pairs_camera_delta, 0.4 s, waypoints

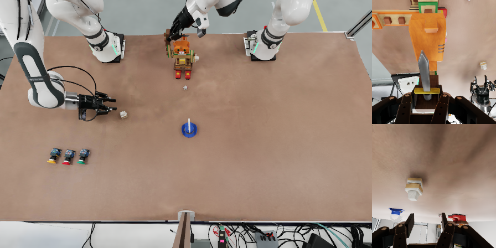R -403 -109 946, 82 3 57, -25 -88 41, 54. L -83 -445 851, -65 25 72, -4 93 -36, 39. Camera 928, -2 -33 -94

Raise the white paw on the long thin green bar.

R: position x=-17 y=+47 z=-3 rotation rx=+0.8 ry=-9.8 rz=-3.4 grip=-1 | L: position x=+1 y=+2 z=+2 rotation rx=+0.0 ry=+0.3 rz=-0.2 grip=-38
